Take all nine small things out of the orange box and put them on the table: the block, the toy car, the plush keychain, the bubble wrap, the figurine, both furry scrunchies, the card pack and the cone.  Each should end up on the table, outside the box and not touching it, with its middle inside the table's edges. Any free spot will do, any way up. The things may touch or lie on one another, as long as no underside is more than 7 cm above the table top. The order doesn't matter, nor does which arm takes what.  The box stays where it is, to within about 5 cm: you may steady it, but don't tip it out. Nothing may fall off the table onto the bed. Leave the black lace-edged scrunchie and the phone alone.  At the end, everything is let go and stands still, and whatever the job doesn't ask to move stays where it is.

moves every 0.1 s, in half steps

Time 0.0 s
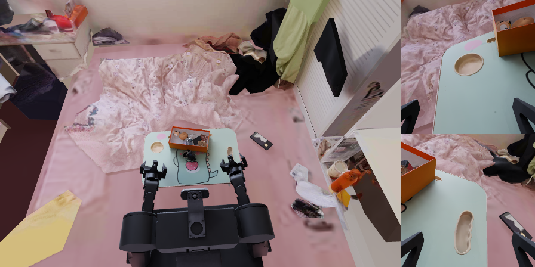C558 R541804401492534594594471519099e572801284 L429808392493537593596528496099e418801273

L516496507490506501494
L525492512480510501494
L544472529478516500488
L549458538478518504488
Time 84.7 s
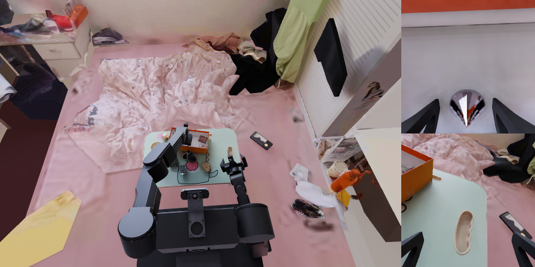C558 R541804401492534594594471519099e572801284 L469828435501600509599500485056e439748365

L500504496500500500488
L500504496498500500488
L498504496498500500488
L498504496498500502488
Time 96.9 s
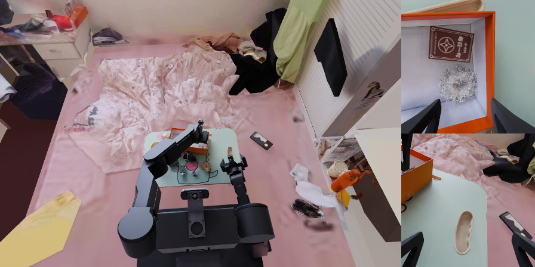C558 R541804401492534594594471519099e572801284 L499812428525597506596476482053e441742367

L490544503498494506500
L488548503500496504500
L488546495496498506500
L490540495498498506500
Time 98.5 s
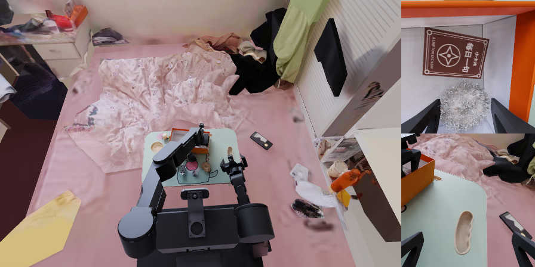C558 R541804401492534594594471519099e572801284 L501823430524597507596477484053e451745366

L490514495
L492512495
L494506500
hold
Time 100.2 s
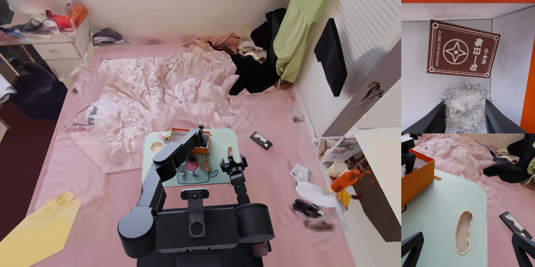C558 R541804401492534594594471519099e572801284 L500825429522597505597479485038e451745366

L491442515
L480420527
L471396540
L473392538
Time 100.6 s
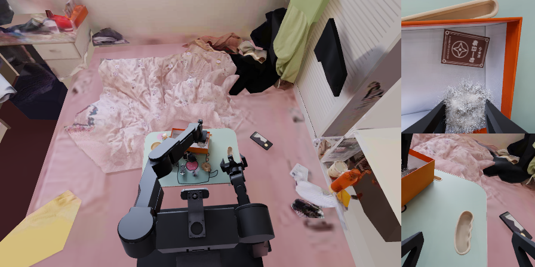C558 R541804401492534594594471519099e572801284 L497815430521598504597480485038e447741368

L487400509
L495406482
L508442450502504494500
L519474437502506494500
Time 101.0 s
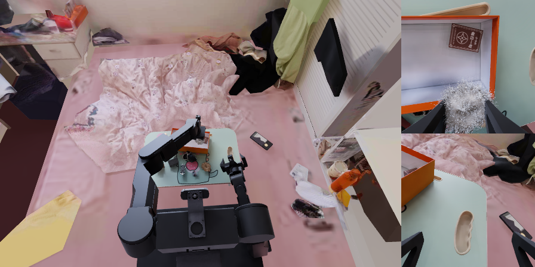C558 R541804401492534594594471519099e572801284 L495800427520598506597481487038e435736369

L525494426500506494500
L524508418500506496500
L516516415
L514510421
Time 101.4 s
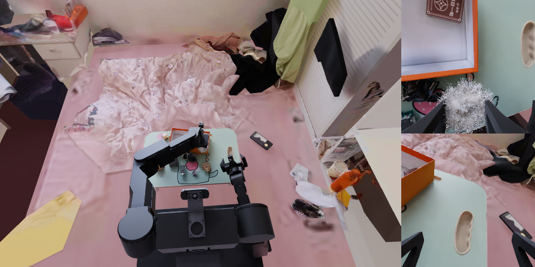C558 R541804401492534594594471519099e572801284 L500800414522597506597479486038e430740367

L514510421
L514510419
L512512417
L512514421
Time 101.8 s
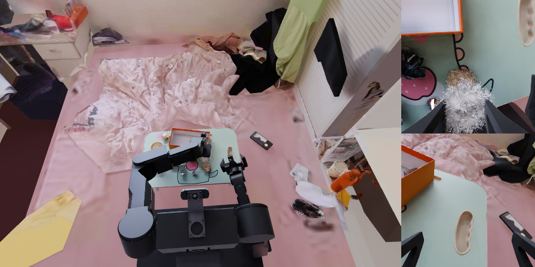C558 R541804401492534594594471519099e572801284 L503803398522597506597479485038e427746364

L512516421
L510516421
L507536434
L504554448e498558470
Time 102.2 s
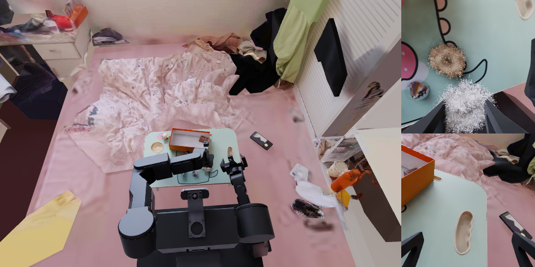C558 R541804401492534594594471519099e572801284 L506807386523597508596479483038e428753361

L497556462e498556472
L498554472492498499500
L496542494
L492538505
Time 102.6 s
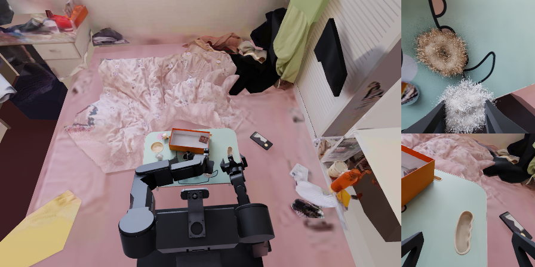C558 R541804401492534594594471519099e572801284 L507816381523597506596478483038e428760358

L492538501
L494530502
L494516504
L496512502
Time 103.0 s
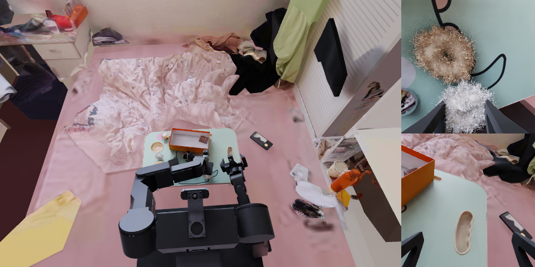C558 R541804401492534594594471519099e572801284 L506821382522597505596479484038e428763356

L498514502
L498520500
L498520500
L500518500
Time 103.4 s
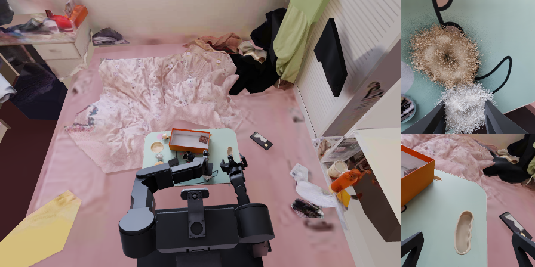C558 R541804401492534594594471519099e572801284 L506824382522597505596479484038e428765355

L500512500
L500506500
hold
hold
hold
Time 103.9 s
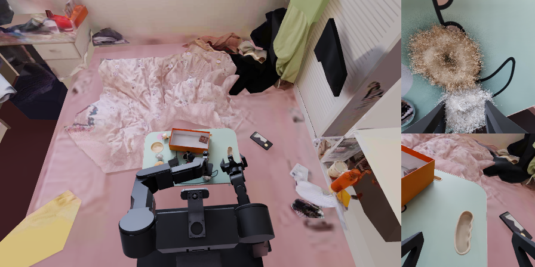C558 R541804401492534594594471519099e572801284 L506825382522597505596479484038e428765355

L502502500500500500534
L500502500500500500534
L500500500500500500524
L500500498500500500506
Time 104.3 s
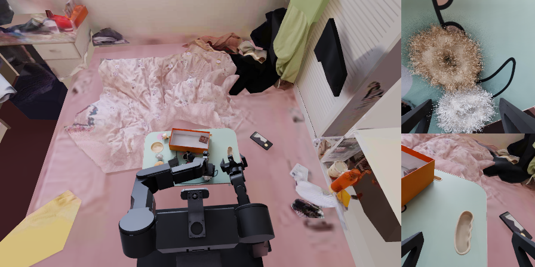C558 R541804401492534594594471519099e572801284 L506826382522597505596479484071e428765355

hold
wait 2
L500484500
L500468500
L497436512504504498500
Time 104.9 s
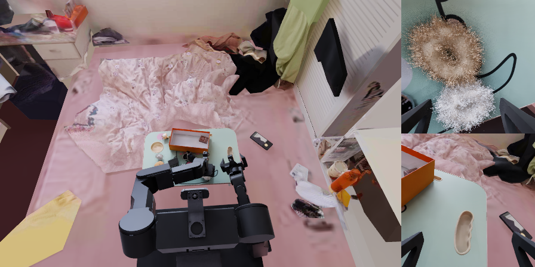C558 R541804401492534594594471519099e572801284 L506824380522598503597479485071e428764355

L492412524508506497500
L478394559518512497500
L462398575522516498500
L449412597526518498500
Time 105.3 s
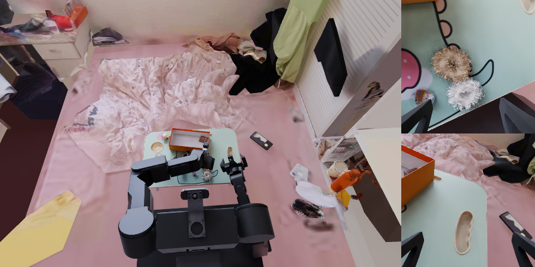C558 R541804401492534594594471519099e572801284 L504809387524597509594479475071e424755360

L448420607528520498500
L449448601524516498500
L449472597522512500500e462478495
L447488588520510501500e469490492
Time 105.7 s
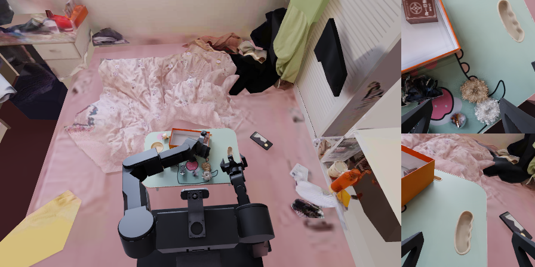C558 R541804401492534594594471519099e572801284 L499798405531592522586483452071e416746361

L452494583516508497500
L448500584518508499500
L443500588518508501500
L453494563512500503500
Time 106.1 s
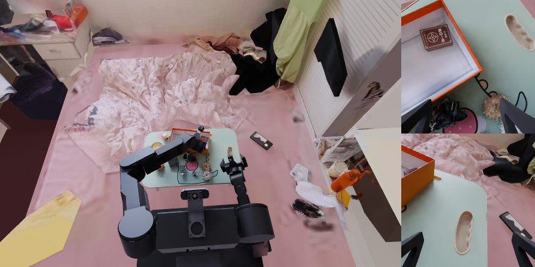C558 R541804401492534594594471519099e572801284 L494800417536589528580486442071e413745361

L460494559512498503500
L474500554512506499500
L470506558510502501500
L470502554510500503500
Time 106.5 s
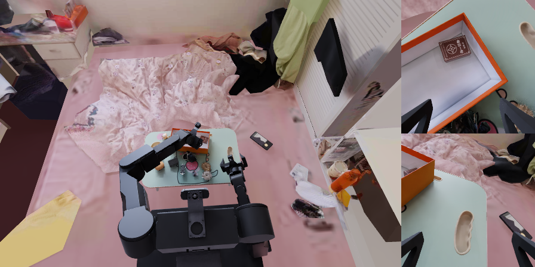C558 R541804401492534594594471519099e572801284 L490802425538587532578489438071e413744361

L483494541508502503500
L494492528
L499494520
L501498518
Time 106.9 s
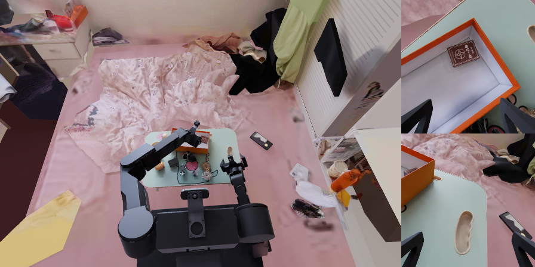C558 R541804401492534594594471519099e572801284 L489803429538586533577490437071e415744362

L501502518504502500500
L501504518e512504503
L499506516
L503502514
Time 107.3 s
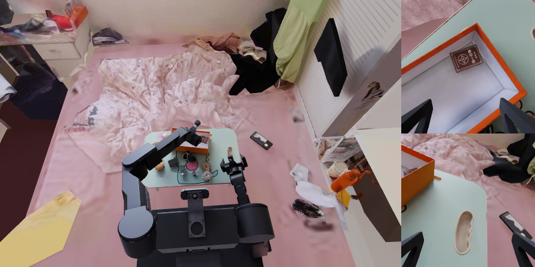C558 R541804401492534594594471519099e572801284 L490804431538586535576492436071e416744362

L501502508
L500500504
L498498504
L498498502
L498498504
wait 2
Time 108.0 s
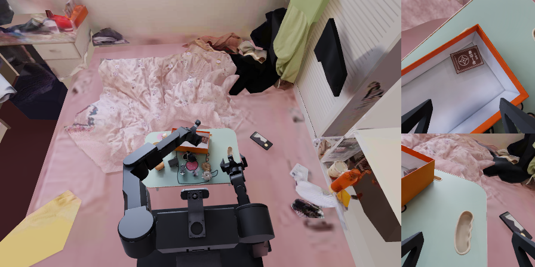C558 R541804401492534594594471519099e572801284 L490805432538586535576492436071e418744363

hold
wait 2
L509518509
L519538517502500500500
L525554520
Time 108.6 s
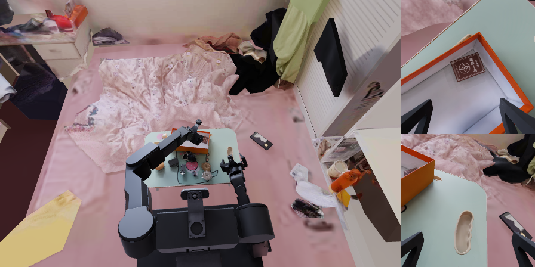C558 R541804401492534594594471519099e572801284 L493807435540584536576492436071e422745363

L523560516500500502500
L513562517
L505558516
L497542512498498506500
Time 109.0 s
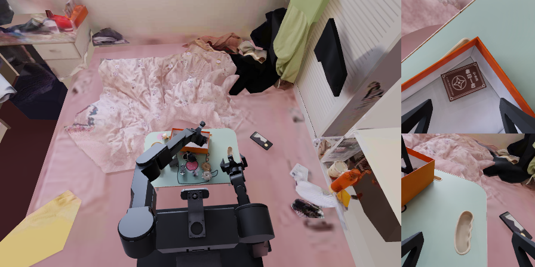C558 R541804401492534594594471519099e572801284 L498816438540584536576492435071e432747365

L497534510
L499530508
L500526506
L502524502
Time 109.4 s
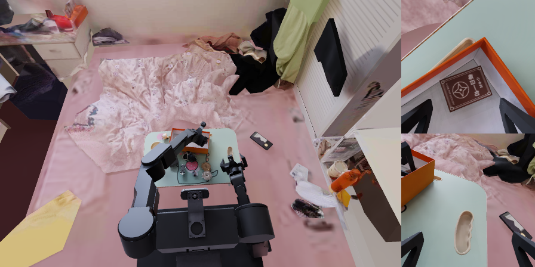C558 R541804401492534594594471519099e572801284 L499820440539584536576492436071e438747365

L500524504
L500522502
L500522500
L500522502
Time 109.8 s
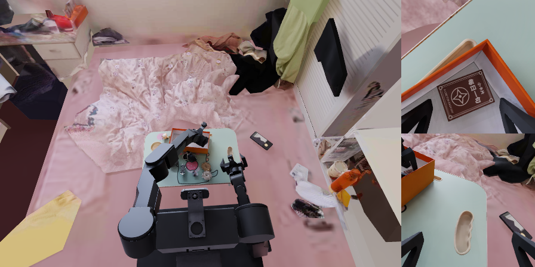C558 R541804401492534594594471519099e572801284 L500822441540584536576492435071e442747366

L498518500
L498516500
L498514500
L496514500
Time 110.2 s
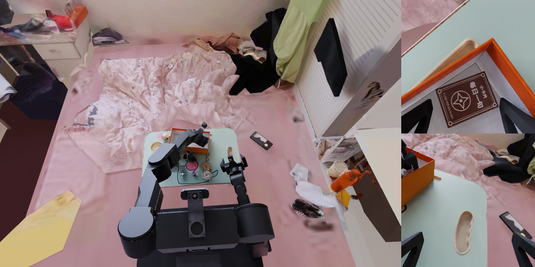C558 R541804401492534594594471519099e572801284 L500824442539585536576492436071e445747366

L498508498
L496506498
L496506498
L496506498
L498506498
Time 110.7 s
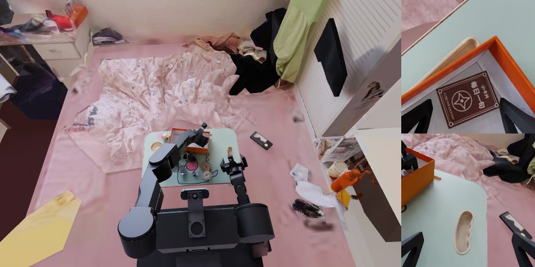C558 R541804401492534594594471519099e572801284 L500825442538585536576493436071e446747366

L500504498
hold
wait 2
L500500498500500500494
L500500498500500500494
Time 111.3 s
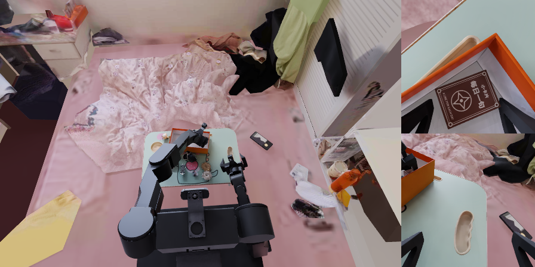C558 R541804401492534594594471519099e572801284 L499825442538585536576493436067e446747366

L500500498500500500488
L500500500500500500488
L498498500500500500488
L498500502500500500488
